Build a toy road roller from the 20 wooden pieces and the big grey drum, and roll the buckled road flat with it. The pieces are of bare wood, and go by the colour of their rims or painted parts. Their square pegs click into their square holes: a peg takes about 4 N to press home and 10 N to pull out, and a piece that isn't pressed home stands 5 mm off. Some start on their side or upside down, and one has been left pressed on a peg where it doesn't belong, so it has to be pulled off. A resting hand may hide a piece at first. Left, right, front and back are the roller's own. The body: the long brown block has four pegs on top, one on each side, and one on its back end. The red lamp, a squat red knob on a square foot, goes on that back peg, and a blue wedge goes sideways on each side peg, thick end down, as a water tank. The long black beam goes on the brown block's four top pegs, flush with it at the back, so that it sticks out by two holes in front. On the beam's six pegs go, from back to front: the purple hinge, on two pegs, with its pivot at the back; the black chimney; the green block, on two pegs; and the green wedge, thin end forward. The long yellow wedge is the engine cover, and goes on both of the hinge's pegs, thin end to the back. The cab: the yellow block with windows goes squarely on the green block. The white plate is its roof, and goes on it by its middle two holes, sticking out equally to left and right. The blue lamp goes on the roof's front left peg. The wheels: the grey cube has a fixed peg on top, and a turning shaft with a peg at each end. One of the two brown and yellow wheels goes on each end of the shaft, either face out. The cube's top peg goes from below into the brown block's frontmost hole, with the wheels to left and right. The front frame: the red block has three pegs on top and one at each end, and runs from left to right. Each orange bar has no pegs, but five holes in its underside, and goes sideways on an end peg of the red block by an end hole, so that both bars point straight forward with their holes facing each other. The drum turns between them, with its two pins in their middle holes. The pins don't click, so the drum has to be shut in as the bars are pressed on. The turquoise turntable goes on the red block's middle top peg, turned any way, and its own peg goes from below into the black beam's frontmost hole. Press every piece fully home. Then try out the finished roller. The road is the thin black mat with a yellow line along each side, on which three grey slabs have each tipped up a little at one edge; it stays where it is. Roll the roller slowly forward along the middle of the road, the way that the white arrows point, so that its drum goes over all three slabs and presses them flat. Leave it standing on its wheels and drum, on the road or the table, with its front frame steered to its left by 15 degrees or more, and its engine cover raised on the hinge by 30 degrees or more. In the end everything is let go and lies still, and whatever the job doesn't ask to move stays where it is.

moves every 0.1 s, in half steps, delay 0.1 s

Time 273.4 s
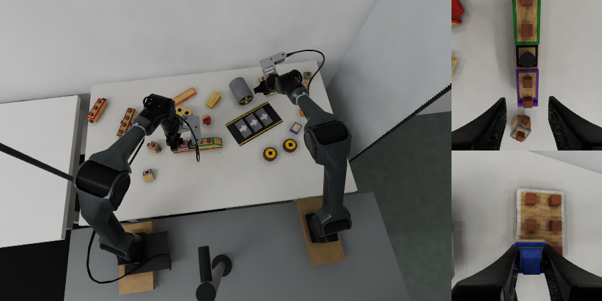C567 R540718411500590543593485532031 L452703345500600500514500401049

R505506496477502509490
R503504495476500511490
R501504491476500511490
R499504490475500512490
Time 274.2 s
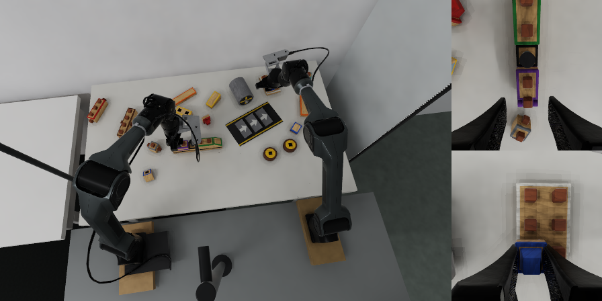C567 R540719412494596528595497532031 L452703345500600500514500401049

R505558460477498499490
R504562457475498498490
R505566456473498497490
R506570454472498498490
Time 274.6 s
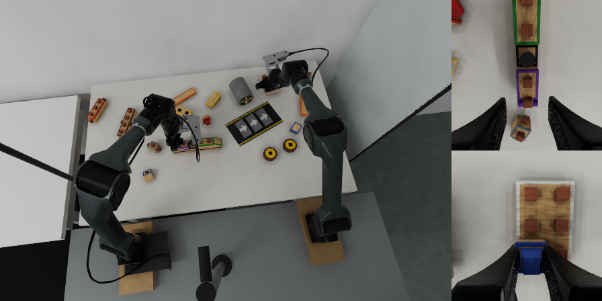C567 R540720412494596527594497533031 L452703345500600500514500401049

R508572452472498498490
R505572453474500502490
R504572454475502505490
R506572454478500500490
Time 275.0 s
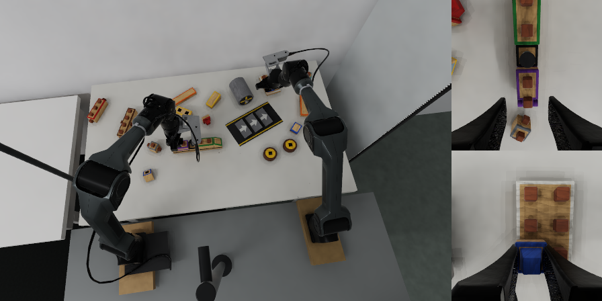C567 R541720412493596527595498532031 L452703345500600500514500401049

R507572457481496492490
R506572454476494486490
R508570452469496485490
R509570451465500491490
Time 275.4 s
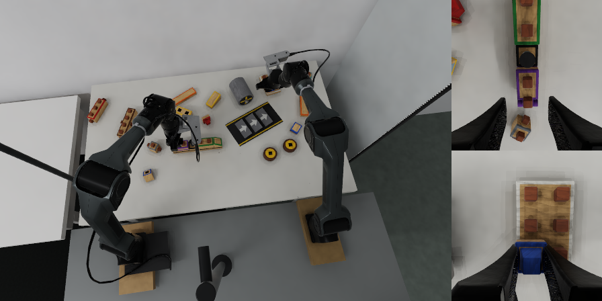C567 R541720412493596528595498532031 L452703345500600500514500401049

R507570449462504499490
R506570451468498505490
R506570451474494507490
R506570451477494502490
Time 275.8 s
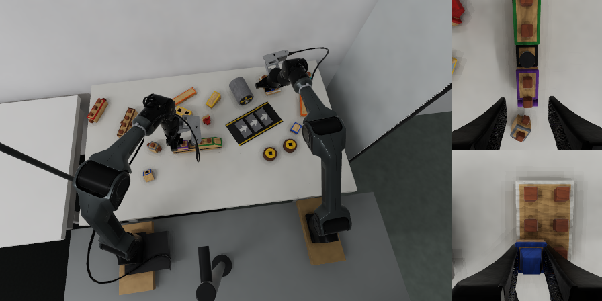C567 R540720412493597525595499532031 L452703345500600500514500401049

R506570451478496493490
R506570451476500493490
R505570453476500493490
R506570451476498493490
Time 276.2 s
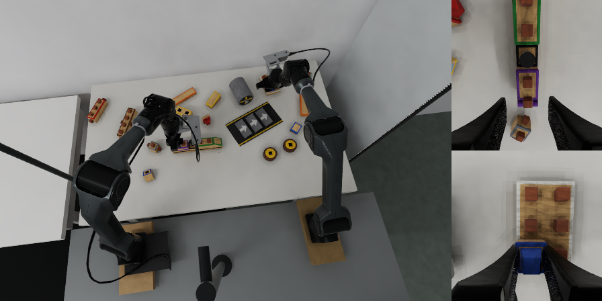C567 R541720412492596526595499533031 L452703345500600500514500401049

R506570451474498495490
R505570453474498495490
R505570453474498495490
R505570453474498495490
R505570453474498495490
R502548465481498497490 L483492518508490506500
R500528478488500499490 L468484534517478511500
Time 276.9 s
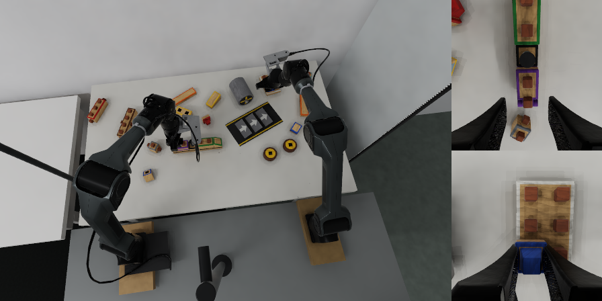C567 R541720412492596526595499532031 L452703345500600500515500401049

R499508490494500501490 L457476546526468512500
R499490502501502503490 L455470554530464513500
R497492501 L457468558534464510500
R498496499 L456470560534464510500
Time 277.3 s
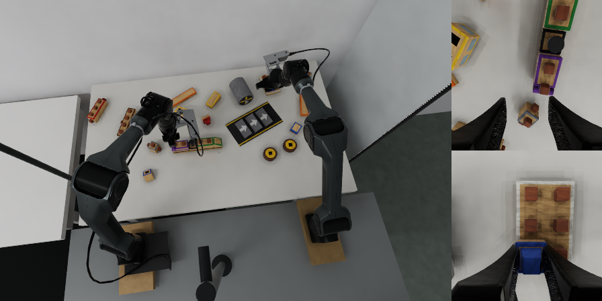C567 R541720412492596526595499532031 L446701350492599509530511405049

R498496499499500502514 L458470561536466507500
R498496499499500502508 L458470563539466506500
R499468494499500502506 L460470565541468503500
R501440488 L461470566543470504500
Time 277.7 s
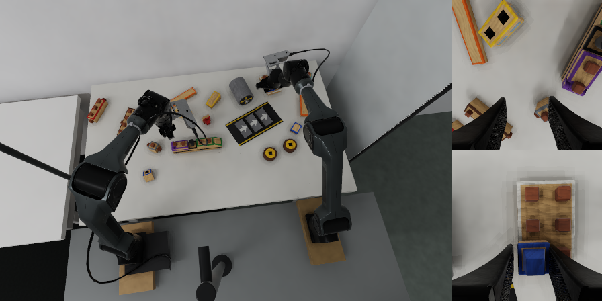C567 R541721412492596526595499532039 L440698358484596523547528416049

R502418482 L464472565542472501507
R505402477 L466472566545474501507
R505422482 L470470567547476495509
R504450486 L475470567548480493506
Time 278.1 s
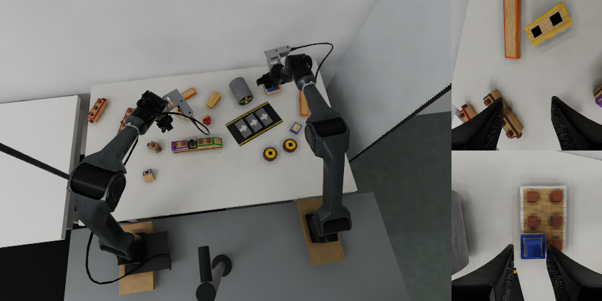C567 R541710411492596527595499532039 L434696368477589540562545435058

R505474489 L484466568550484490508
R504484491 L489462567551486488506
R503484492 L499458567550490483509
R499486497 L506456564549494480506
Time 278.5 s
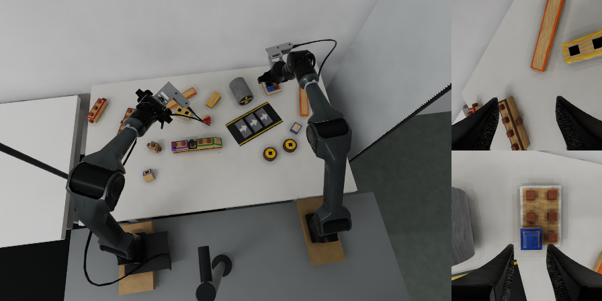C567 R541708410492596525595499532039 L431694376477580556572553455069

R498492499 L516456559547498476508
L524458554545502472506
L537464546541506467509
L544468539537510462506
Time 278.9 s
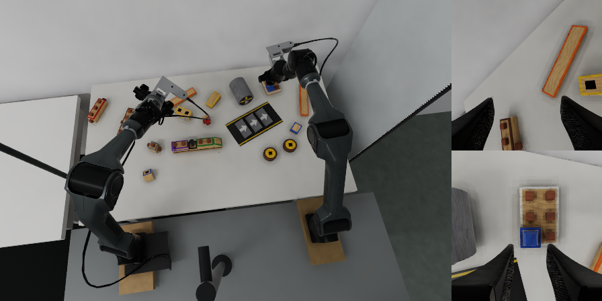C567 R541706410492596526595499532039 L432692384484570570582549470079

L554482526528514458500
L558494517521516457500
L557508504511516462500
L554520495504516464500
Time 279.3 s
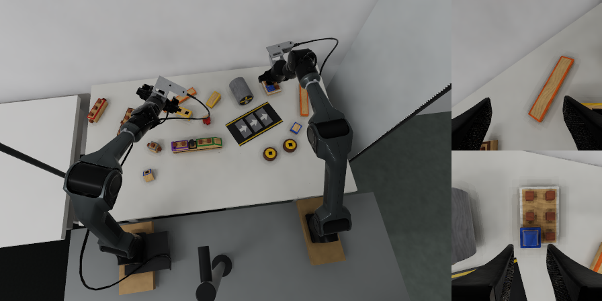C567 R541706410492596526595499532039 L439693386501563578590534471082

L548534486495514471500
L542546480490512472500
L536546478488510475500
L532540480488508478500
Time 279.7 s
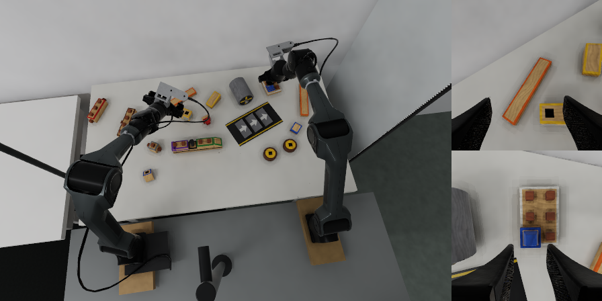C567 R541706410492596526595499532039 L444699383513566574592520467082

L528530483490508482500
L524516489494508487500
L521510490494506487500
L518510490495504489500
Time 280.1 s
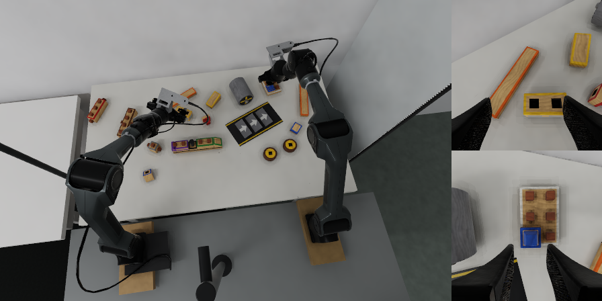C567 R541706410492596526595499532039 L447705380519569570593511464082

L517510489495504489500
L514512490494504491500
L514512490495504489500
L514510490495504489500
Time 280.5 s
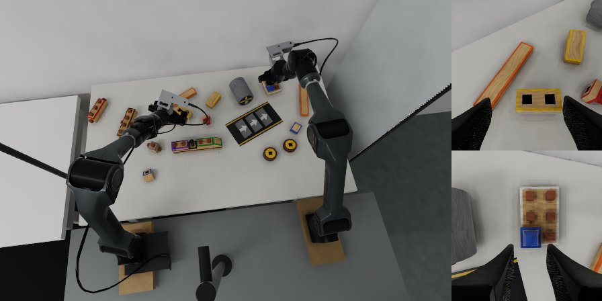C567 R541706410492596526595499532039 L448708378522570568593506463082

L514510490496504492500
L513506494497502493500
L511502498499502494500
L510498499
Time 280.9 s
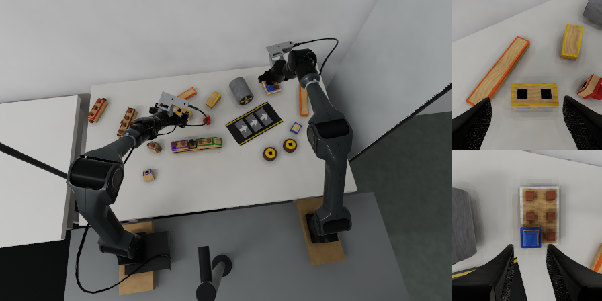C567 R541706410492596526595499532039 L449709377524571566593503463082

L510496499
L510496499
L510496499
L507496500
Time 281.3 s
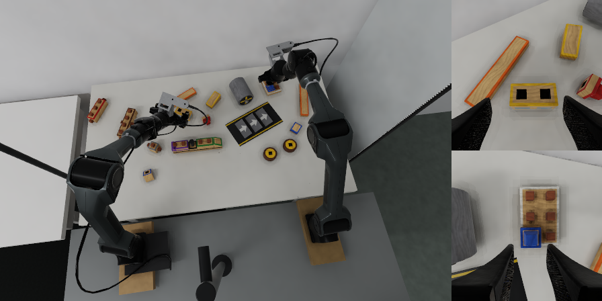C567 R541706410492596526595499532039 L449709377525571566593502463082

L504498501
hold
hold
hold
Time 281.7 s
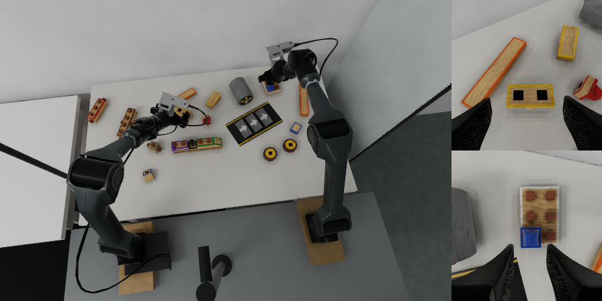C567 R541706410492596526595499532039 L450709377526571566593501462082

hold
L509518508500502500500
L516532515
L518534519500504500500
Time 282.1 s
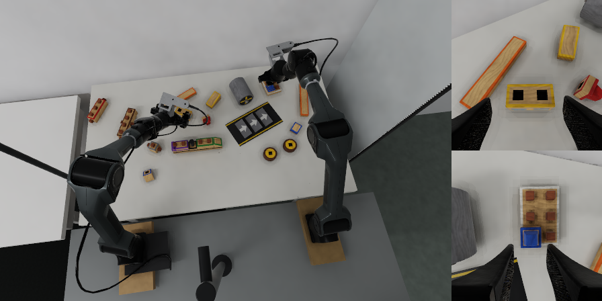C567 R541706410492596526595499532039 L450711377526571565593500463082

L519528522
L519518522
L520512520
L519508518504504498500
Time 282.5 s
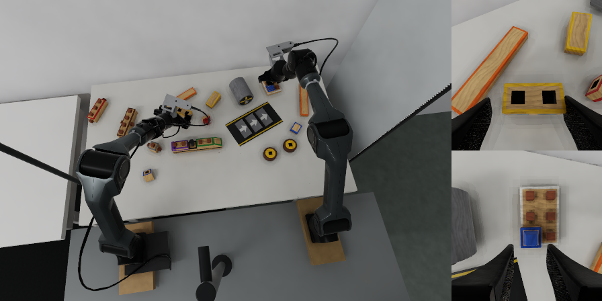C567 R541706410492596526595499532039 L450718380525572564593501463082

L520502513505504496500
L518500512505504496500
L520498513505504496500
L522498514505504496500
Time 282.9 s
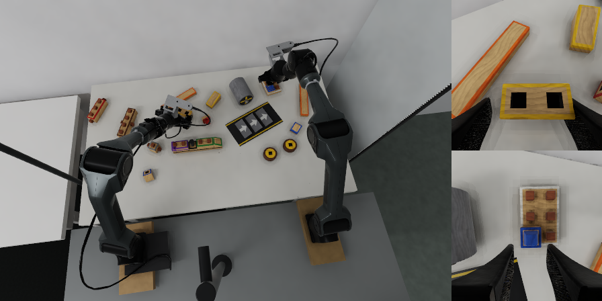C567 R541706410492596526595499532039 L450721381524573564593501464082

L523494513505506496500
L522490510505506496500
L521488509505506496500
L521486509506506494500
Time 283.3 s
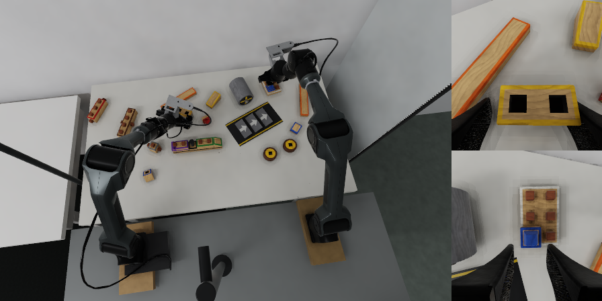C567 R541706410492596526595499532039 L451723382524573564593501464082

L522484507506506494500
L520484506505506496500
L519482508507506497500
L519482508505506496460
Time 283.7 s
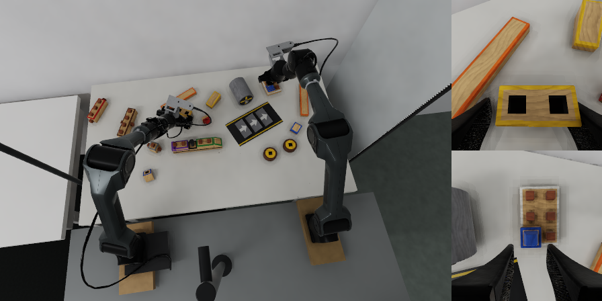C567 R541706410492596526595499532039 L451723382524573564593501463082

L517484507505504496460
L512488503504502498460
L506492502503502499460
L502494501503500499460
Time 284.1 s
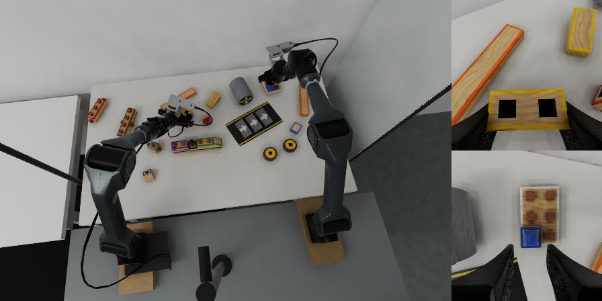C567 R541706410492596526595499532039 L453722383527572564592500461063

L500494500501500498460
L500496500
hold
hold
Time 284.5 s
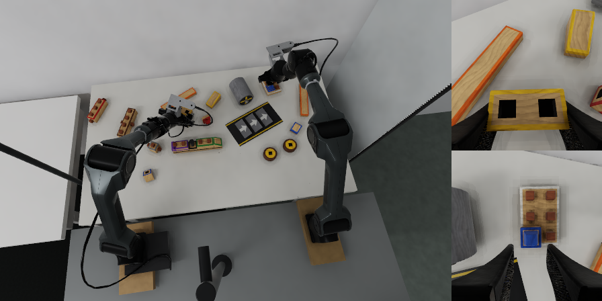C567 R541706410492596526595499532039 L453722383527571565592500462063

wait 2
R479490481497496508500 L502472508506500499490
R457480460493494517500 L503446517511500498490
R443472448492492523500 L505430522517500497490
R432462443493488529500 L496428524514490493490
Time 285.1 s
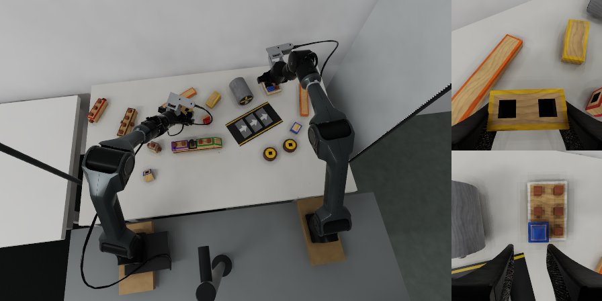C567 R538705406487596523595505532039 L454717384528569567592500461063

R430462442492488531500 L488436521509482489490
R430462442492488531500 L481442518505476484490
R433462442492490531500 L474456514501472484490
R433460439492488531500 L472466510497470483490
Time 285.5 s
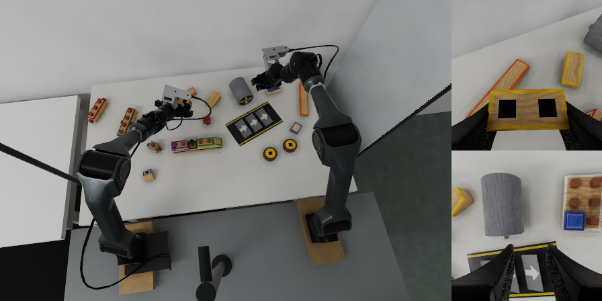C567 R529698397471594519591521536039 L453707387526563573595497468063

R433458439491488532500 L468474508495470482490
R434456437491488532500 L471480505493470481490
R435456435490490534500 L473482504493470481490
R434454433490490534500 L474482502493472481490
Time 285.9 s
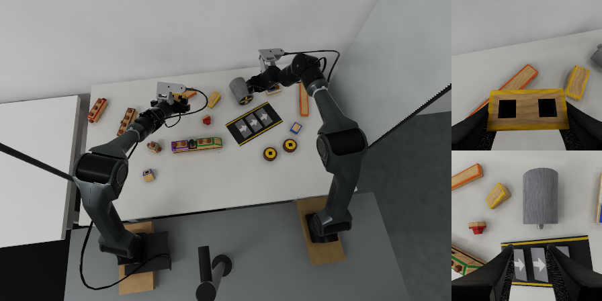C567 R520691389456589515585535539039 L450703387521563575598487483063

R436452434489490536505 L477486499492472480490
R436450434489488536505 L478486497492472480490
R439450436489488536500 L479490496492474480490
R441448433489488536500 L481492492490472479490
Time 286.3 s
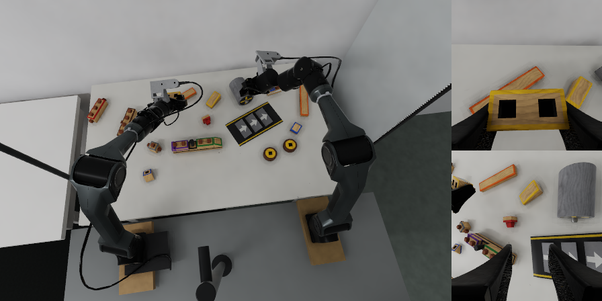C567 R512682380442581512577549540043 L447701387516564575597477499063

R442446428487490537500 L482494491487472477490
R450456441488490533500 L485496490489476481490
R452452442490490534507 L488498490487478480490
R453448440489490536507 L489496488488476478490
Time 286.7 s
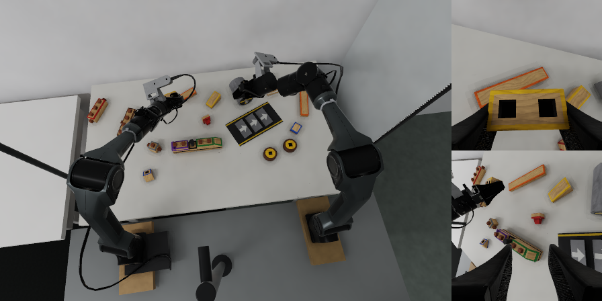C567 R506673371430571509567562541046 L444700385512568573592464518063

R459458449489490531500 L492496490490482482490
R459454449488490533500 L495494489490480479490
R458450444489490536500 L497496486488476475490
R457444438488490540500 L500496481485474468490
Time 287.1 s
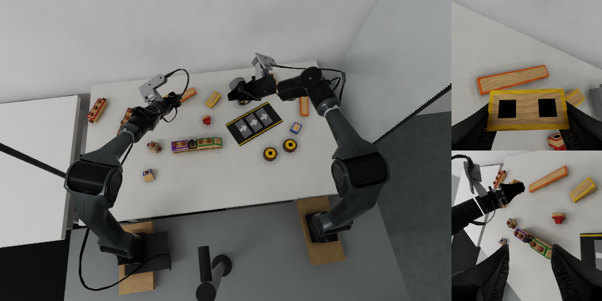C567 R503666365422562508559569541049 L444699382512570570585456529063

R458436436489488543500 L503494478484472466490
R460434440489490543500 L508494477483472465490
R463434444489490543500 L511496476480474465490
R454448453489492538500 L516498472479476462490
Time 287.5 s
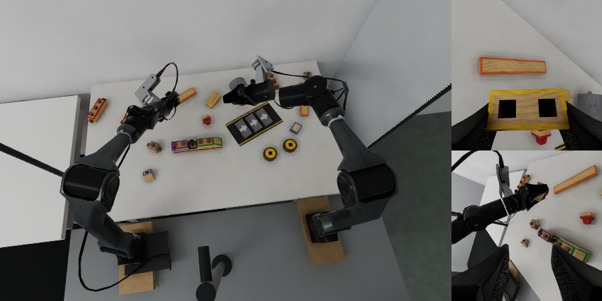C567 R498657356413549507547578541049 L445697378515574566569445546063

R444460461490492534500 L522496474480476461490
R455476477491494525500 L525492473482478462490
R471486490491494518500 L528494473479478462490
R484492499490496515500 L531494470478480461490
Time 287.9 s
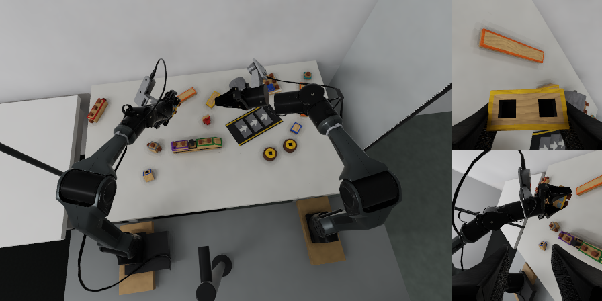C567 R493651351408539506537583541049 L449694374522576561549437560063

R487494498491494513500 L534494470477482459490
R488496497491494513500 L539488470477484459490
R486496496491494513500 L544486469476486456490
R488498497491494511500 L547484469476486456490
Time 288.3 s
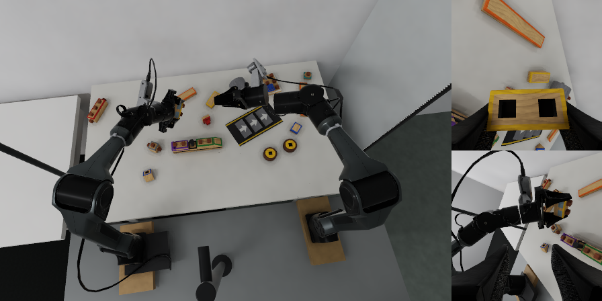C567 R492650351407536506535584541049 L456690369535575556526435571063

R492502494491494506500 L549480470475488455490
R494504494493494503500 L550476468475488455490
R496500495 L554472466474490452490
R498498496 L555464467474492452490
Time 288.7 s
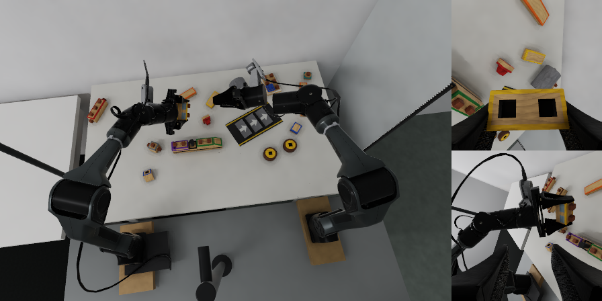C567 R491651351406534503532587538049 L463683365548570553505438578063

R498496499 L558462466474494449490
R498496499 L559458465474498449490
R500496500 L559452465475500447490
L559446465475502447490
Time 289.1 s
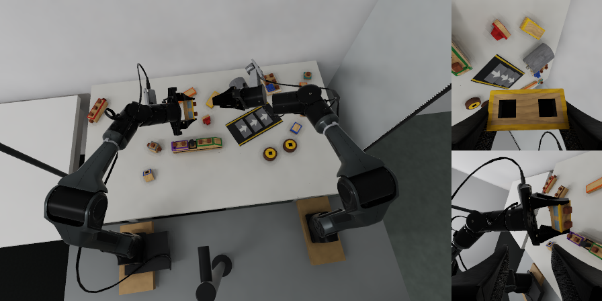C567 R491651351406533502532587538049 L470676361560563550489444582063

L559440465474502445490
L556438465476504446490
L551440466478506450490
L544450469481508456490
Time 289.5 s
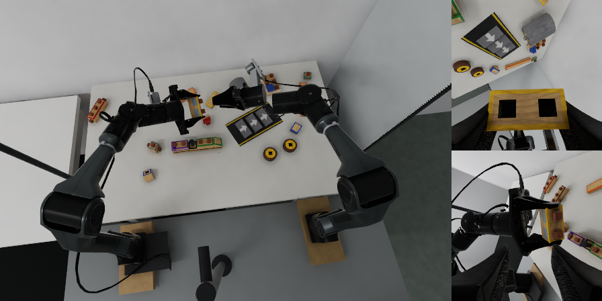C567 R491650351406533502531587538049 L477665358572550548475454585063

L534472477482508469490
L530478479483510472490
L528478480484510473490
L528474480484510473490
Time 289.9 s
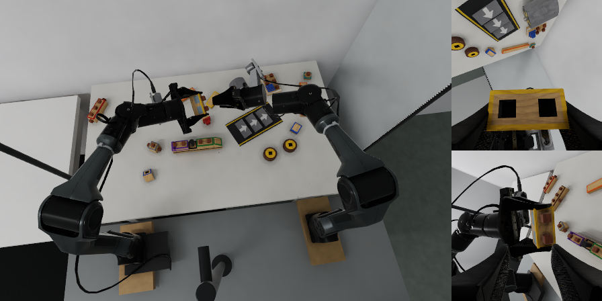C567 R491650351406533502531587538049 L480660356577543547470460587063

L527474482486510474490
L525476480488510475490
L524478482488510475490
L524478482488510475490
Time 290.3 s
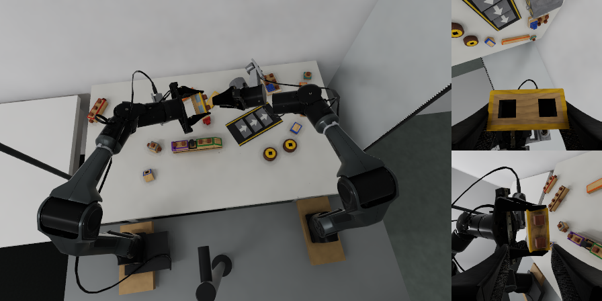C567 R491650351406533502531587538049 L481656355580538546467464587063

L524480482487510477490
L523484484487510480490
L522490485489510481490
L519494486488510482490
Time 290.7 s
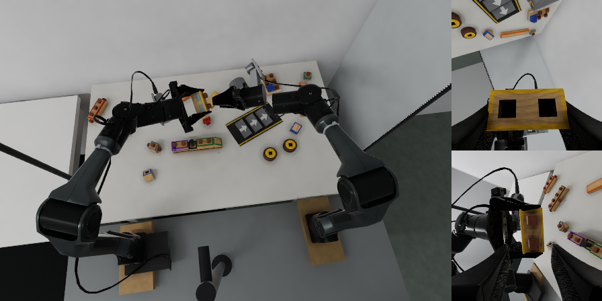C567 R491650351406533502531587538049 L482654354581535546465466587063

L519494486489510483490
L519496486488510485490
L519498486488510485490
L515500488490510486490
